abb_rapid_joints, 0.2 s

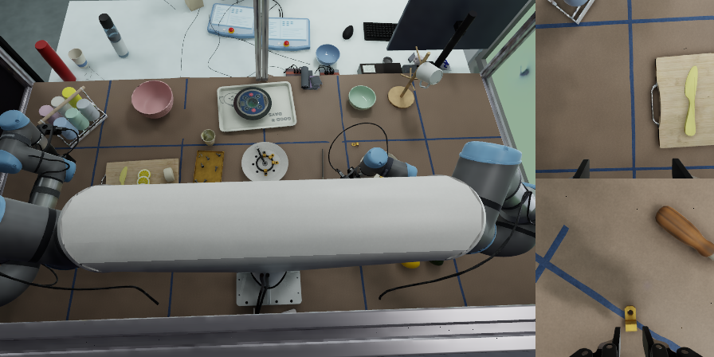R joints 34 -93 111 -69 112 -58, 343 -405 42, 0 0 -100, 84 54 0, 28. L joints -87 -80 -104 -80 -135 4, 390 809 215, -13 2 -99, -4 -100 -2, 88. Camera -165 23 1438, 37 -2 -93, -4 -100 1
T_ROB_R: MoveAbsJ [33.6,-92.8,111.2,-68.7,112.4,-57.8], vmax, fine, tool0;
T_ROB_R: g_MoveTo 28.1;
T_ROB_L: MoveAbsJ [-86.7,-80.3,-104.0,-80.3,-135.2,4.0], vmax, fine, tool0;
T_ROB_L: g_MoveTo 87.7;

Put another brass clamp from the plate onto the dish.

T_ROB_R: MoveAbsJ [32.9,-92.3,110.0,-67.7,112.0,-57.2], vmax, fine, tool0;
T_ROB_R: g_MoveTo 28.2;
